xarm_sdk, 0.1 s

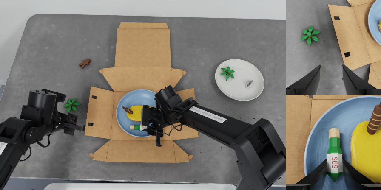R 277 -15 24, 1 56 -83, 100 -2 0, 22. L 263 235 147, 46 -13 -88, -27 -96 0, 31. Camera -1 -2 848, 45 0 -89, 0 -100 0
right.set_servo_cartesian([277.3, -14.9, 23.6, 179.8, -34.2, 88.8])
right.set_gripper_position(211)
left.set_servo_cartesian([262.7, 234.6, 147.5, 179.7, -28.4, -15.5])
left.set_gripper_position(298)

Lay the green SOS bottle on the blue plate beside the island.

right.set_servo_cartesian([278.0, -16.6, 22.3, 179.1, -33.6, 88.6])
right.set_gripper_position(356)
left.set_servo_cartesian([265.5, 234.3, 150.5, 180.0, -29.3, -15.6])
left.set_gripper_position(307)
